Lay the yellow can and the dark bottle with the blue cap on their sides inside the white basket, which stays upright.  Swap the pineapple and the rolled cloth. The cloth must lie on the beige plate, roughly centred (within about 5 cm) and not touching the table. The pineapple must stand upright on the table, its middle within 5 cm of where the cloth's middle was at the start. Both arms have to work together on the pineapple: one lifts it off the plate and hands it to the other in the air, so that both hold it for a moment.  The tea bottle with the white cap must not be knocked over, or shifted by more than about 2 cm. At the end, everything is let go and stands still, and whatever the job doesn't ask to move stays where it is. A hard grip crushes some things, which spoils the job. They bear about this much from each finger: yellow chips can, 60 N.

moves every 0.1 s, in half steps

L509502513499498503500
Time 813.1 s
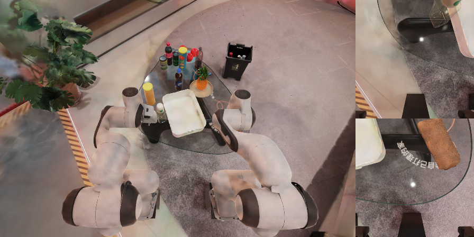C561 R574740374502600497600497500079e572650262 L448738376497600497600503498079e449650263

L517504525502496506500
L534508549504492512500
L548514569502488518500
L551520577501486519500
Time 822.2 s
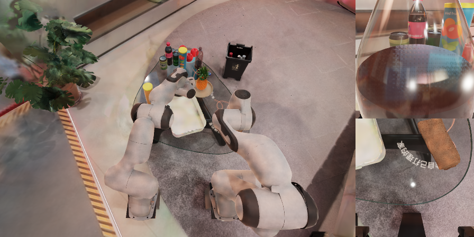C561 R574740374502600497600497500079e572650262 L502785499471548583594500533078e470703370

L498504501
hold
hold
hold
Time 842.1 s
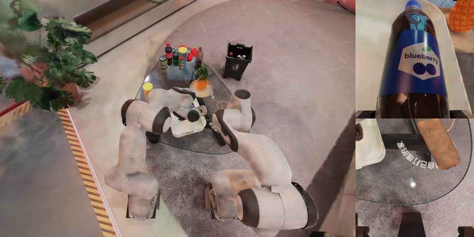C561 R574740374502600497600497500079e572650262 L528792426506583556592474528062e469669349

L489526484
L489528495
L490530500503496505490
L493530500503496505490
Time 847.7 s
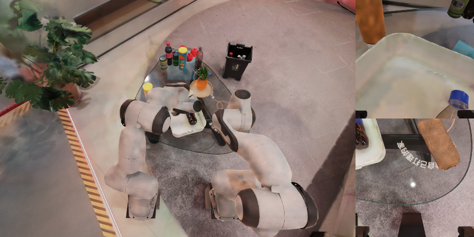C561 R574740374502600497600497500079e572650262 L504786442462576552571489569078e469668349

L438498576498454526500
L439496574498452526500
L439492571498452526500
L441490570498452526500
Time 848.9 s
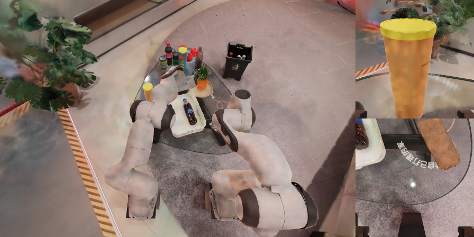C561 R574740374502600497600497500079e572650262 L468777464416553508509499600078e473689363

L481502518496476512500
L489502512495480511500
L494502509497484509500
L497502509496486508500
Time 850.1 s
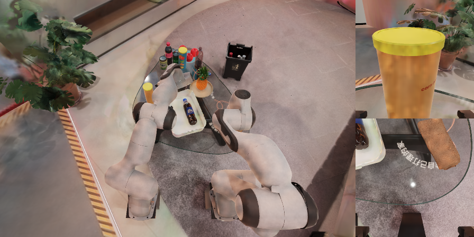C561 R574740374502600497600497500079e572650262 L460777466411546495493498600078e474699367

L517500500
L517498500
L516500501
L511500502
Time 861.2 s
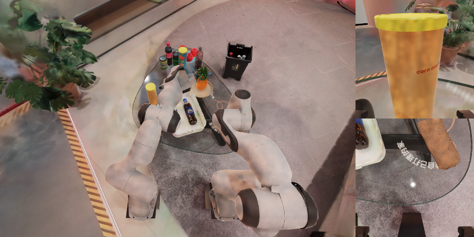C561 R574740374502600497600497500079e572650262 L467781465412547493493502600077e479704367

L503484505
L502492499
hold
hold
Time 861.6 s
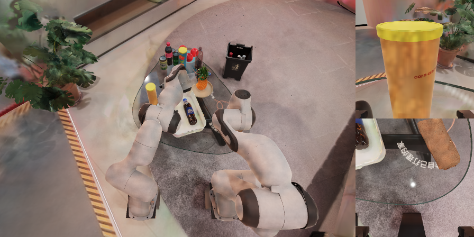C561 R574740374502600497600497500079e572650262 L468779465411546493493501600077e480704367

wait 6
L479506495500498500500
L460508491
L446514491
L441518492
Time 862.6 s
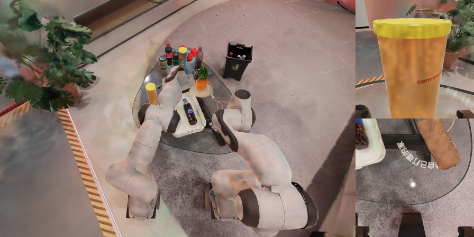C561 R574740374502600497600497500079e572650262 L463781465410544492492501600077e479704367

L447518493
L464508493501500494500
L474504494503500493500
L481500496503500493500
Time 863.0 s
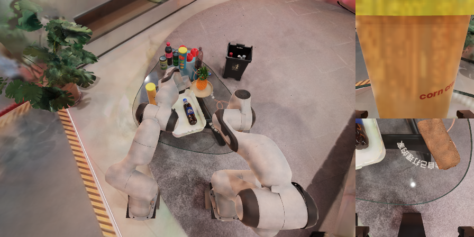C561 R574740374502600497600497500079e572650262 L457784464410544491491501600077e476703368

L483500497503502493500
L481500496
L481502496
L481502496
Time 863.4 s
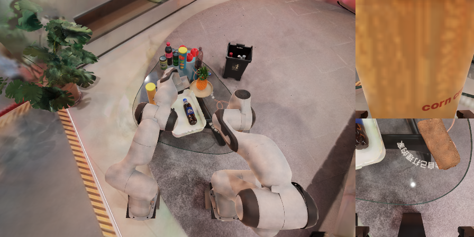C561 R574740374502600497600497500079e572650262 L454786464411544492491501600077e475702368

L481502496
L486498497
L492496498
L496492501
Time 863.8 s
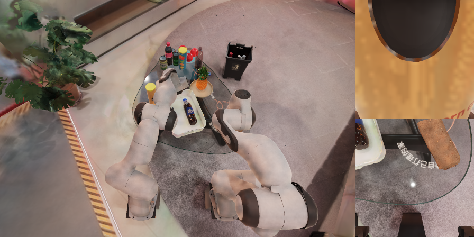C561 R574740374502600497600497500079e572650262 L452787463411544491491501600077e475702368

L498492501
L498492501
L498492501
L497492499
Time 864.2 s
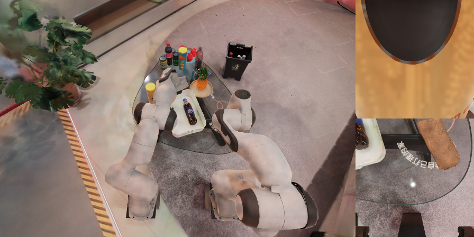C561 R574740374502600497600497500079e572650262 L452786464411545492492500600077e475701368

L498494497
L498498497
hold
L502504499
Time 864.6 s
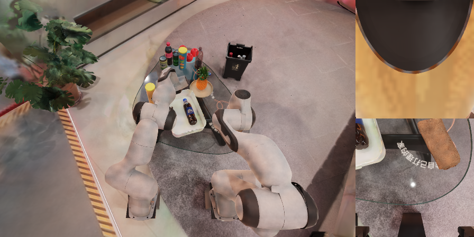C561 R574740374502600497600497500079e572650262 L452785463412546493492500600077e474699367

L503504501
L503504501
hold
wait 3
L498502501499500503494
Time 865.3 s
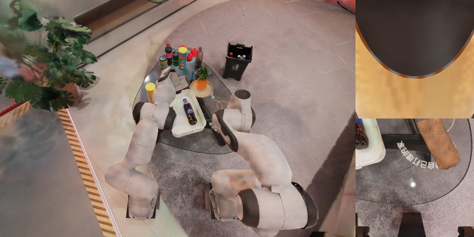C561 R574740374502600497600497500079e572650262 L452785463412547493492500600076e474699367

L499502503499500503494
L499502503499498503488
L501502502498498501488
L501502502498498501494
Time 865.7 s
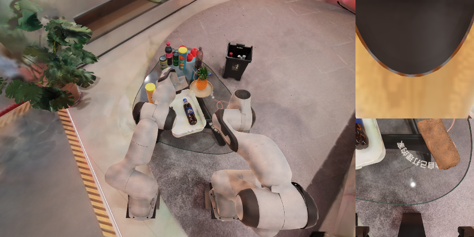C561 R574740374502600497600497500079e572650262 L452785463412546493492500600067e474699367

L501502502498498501494
L501502502500500500494
L502502503500500500504
L502502503
L502502503
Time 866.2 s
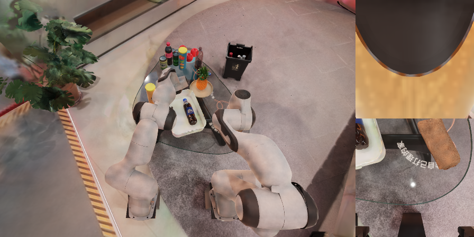C561 R574740374502600497600497500079e572650262 L452785463411546492491500600067e474699367

L502502503
L502502503
hold
hold
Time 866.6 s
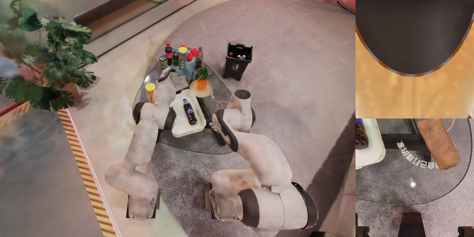C561 R574740374502600497600497500079e572650262 L452785463411546492491500600067e474699367

hold
L501492502
L501482502
L503450501496504498500
L504420502492506496500
L508378502483514490500
L511344498475518485500
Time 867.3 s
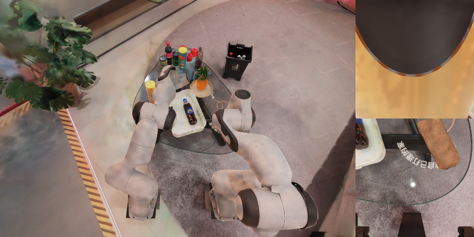C561 R574740374502600497600497500079e572650262 L453779466412547494495504600067e474697366

L520328491468522481500
L530330480464526476500
L548362467461526471500
L560394456458526468500
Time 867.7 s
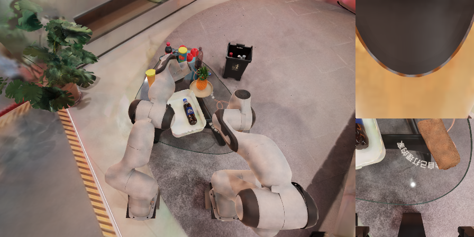C561 R574740374502600497600497500079e572650262 L459756468416555498510519598067e472686362

L571438448459526465500
L576472445458526463500
L574504442460526462500
L567520439460526462500
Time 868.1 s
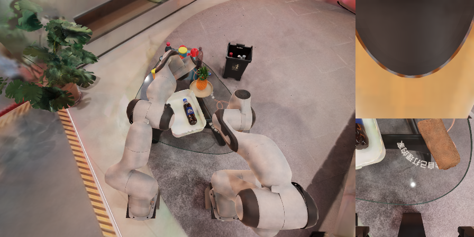C561 R574740374502600497600497500079e572650262 L472754464426568496527534590067e472681359

L558530440461526461500
L551532443464526459500
L543530446466528458500
L540528446468528457500
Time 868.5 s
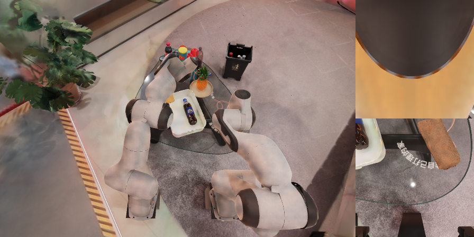C561 R574740374502600497600497500079e572650262 L481762459439579491544543579067e470681359

L536524446469528456500
L536522446469528456500
L533520446469528456500
L531520447471528454500
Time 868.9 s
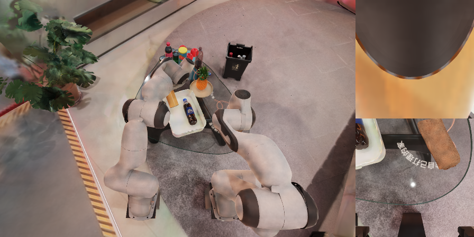C561 R574740374502600497600497500079e572650262 L486769455455588485563543565067e466680360

L531520450471528454500
L531520450474528455500
L528520452474528455500
L529522454475528454500
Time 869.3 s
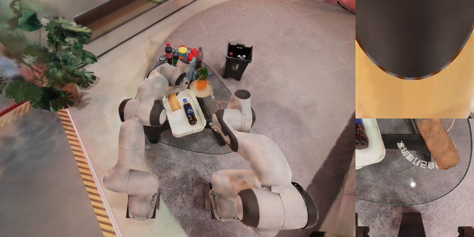C561 R574740374502600497600497500079e572650262 L491775451472593476579536550067e462680361

L528524456475528454500
L527528462475528454500
L527530465475528454500
L526532467477528453500
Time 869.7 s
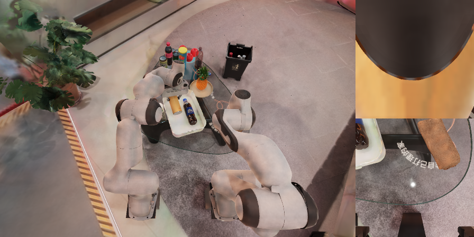C561 R574740374502600497600497500079e572650262 L494780447488594467591524534067e457682363

L527534472477528453500
L525534476480526453500
L524542481483522461500
L521544488487518467500
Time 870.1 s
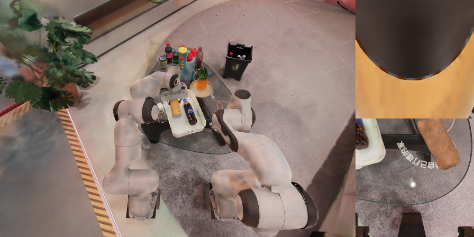C561 R574740374502600497600497500079e572650262 L495788443501591458597508521067e453686366

L520534491491512477500
L521528495496508483500
L519520496498504489500
L518514498499502491500
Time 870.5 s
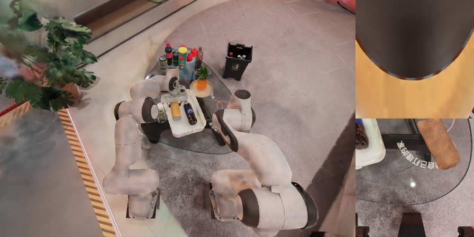C561 R574740374502600497600497500079e572650262 L496794443505589455598503517067e452691368

L515510497500502493500
L515506497500502493500
L513502498500502493500
L513502498501502494500
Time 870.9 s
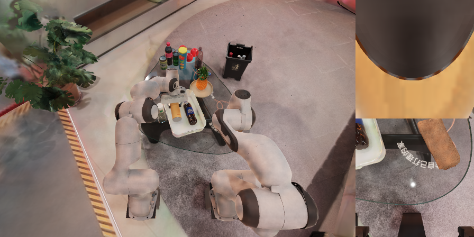C561 R574740374502600497600497500079e572650262 L496797443506589454598503517067e452693369

L513502498501502494500
L513504498501502494500
L513500498501504494500
L512496499501504494500
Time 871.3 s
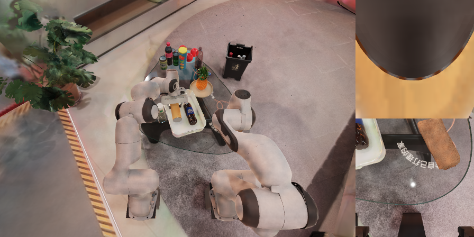C561 R574740374502600497600497500079e572650262 L496800443506589454598502518067e452694370

L512492499
L512490499
L511488498
L511488498
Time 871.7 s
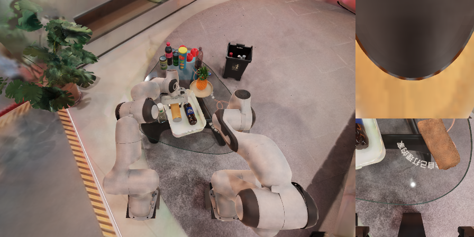C561 R574740374502600497600497500079e572650262 L496800443507589454599501517067e452695370

L511488498
L509488496
L507490495
L502490496
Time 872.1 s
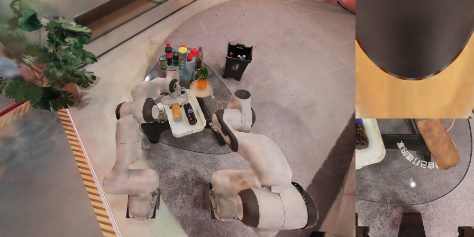C561 R574740374502600497600497500079e572650262 L498799443508589454599499516067e453695370

L499492496
L495492496
L495496496
L495498493
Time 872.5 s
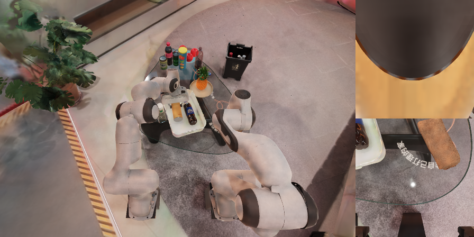C561 R574740374502600497600497500079e572650262 L498798443508589455599499516067e453694370

L494500492
L494502492
L495502493
L498500497
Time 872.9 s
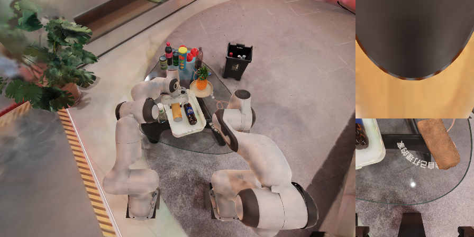C561 R574740374502600497600497500079e572650262 L498799442508589454599500516067e453694369

hold
hold
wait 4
L500502500500500500514
L500502500500500500512
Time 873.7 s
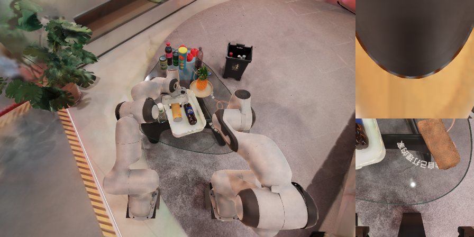C561 R574740374502600497600497500079e572650262 L498798442507589454599500516073e453693369

L500502500500500500510
hold
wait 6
R503496515501496502500 L499492503
R508492529501492504500 L499480503
